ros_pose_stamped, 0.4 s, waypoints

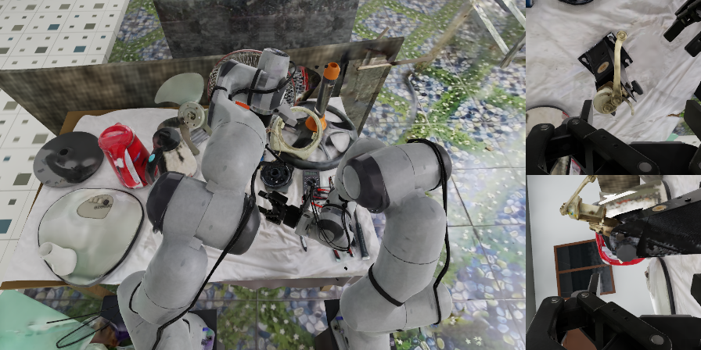R 411 20 128, 53 85 3, -14 12 -98, 88. L 529 33 273, -23 26 -94, -97 -16 19, 88. Camera -119 34 1142, 53 -3 -85, -7 -100 -1
right_pose: {position: {x: 0.4108, y: 0.0200, z: 0.1279}, orientation: {x: -0.651, y: 0.251, z: -0.134, w: 0.704}}
right_gripper: {position: 0.0879}
left_pose: {position: {x: 0.5288, y: 0.0331, z: 0.2726}, orientation: {x: -0.741, y: 0.648, z: 0.174, w: 0.022}}
left_gripper: {position: 0.0883}

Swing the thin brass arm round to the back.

right_pose: {position: {x: 0.4065, y: 0.0144, z: 0.1369}, orientation: {x: -0.648, y: 0.241, z: -0.147, w: 0.707}}
right_gripper: {position: 0.0883}
left_pose: {position: {x: 0.5312, y: 0.0384, z: 0.2752}, orientation: {x: -0.738, y: 0.651, z: 0.175, w: 0.020}}
left_gripper: {position: 0.0884}
